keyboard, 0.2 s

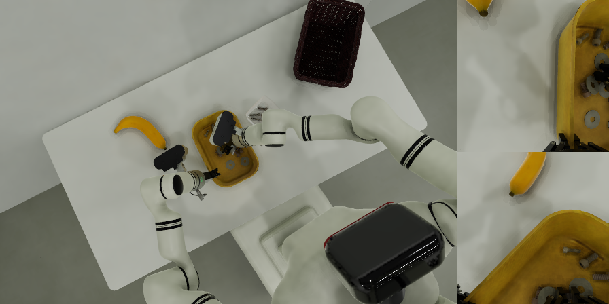R -21 987 136, -42 91 4, 33 11 94, 12. L -54 957 18, 28 95 9, 85 -29 44, 9. Camera 1007, 0 99 10, 100 0 0

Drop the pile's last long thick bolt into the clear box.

R> d4 r10 s1 x9 L> x4
